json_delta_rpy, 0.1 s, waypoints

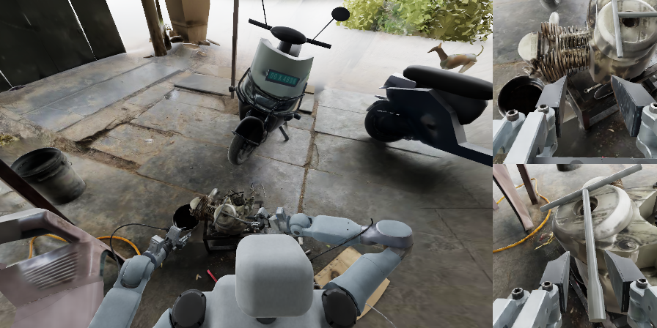R 432 44 480, 33 84 -44, 91 -41 -11, 32. L 349 326 538, 76 -34 -55, -45 -89 -7, 39. Camera -104 64 1456, 70 -2 -71, -2 -100 1

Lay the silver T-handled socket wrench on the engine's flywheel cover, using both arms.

{"right": {"position": {"x": -6.0, "y": -8.7, "z": 12.7}, "rotation": {"roll": -0.3, "pitch": 0.1, "yaw": -0.8}, "grip": 0.33}, "left": {"rotation": {"roll": 0.1, "pitch": -0.1, "yaw": 0.9}, "grip": 0.40}}
